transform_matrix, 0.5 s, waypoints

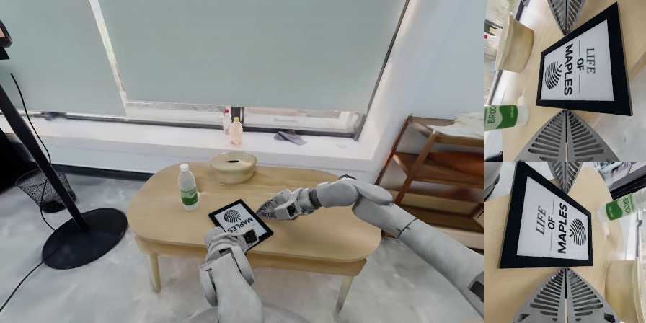R 572 -56 19, 39 63 -67, 58 40 71, 0. L 468 92 17, 73 14 -67, -57 -41 -71, 0. Base. Camera 38 26 597, 84 -2 -54, -2 -100 1
right matrix: -0.717 0.579 0.388 0.572 0.665 0.400 0.631 -0.056 0.210 0.710 -0.672 0.019; gripper: 0.000
left matrix: 0.376 -0.574 0.728 0.468 -0.901 -0.411 0.141 0.092 0.218 -0.709 -0.671 0.017; gripper: 0.000
base: 0.000 0.000 0.000

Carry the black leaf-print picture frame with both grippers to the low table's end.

right matrix: -0.716 0.580 0.388 0.569 0.667 0.404 0.626 -0.056 0.206 0.707 -0.676 0.056
left matrix: 0.370 -0.571 0.733 0.469 -0.900 -0.417 0.130 0.092 0.232 -0.707 -0.668 0.056
base: 0.000 0.000 -0.001
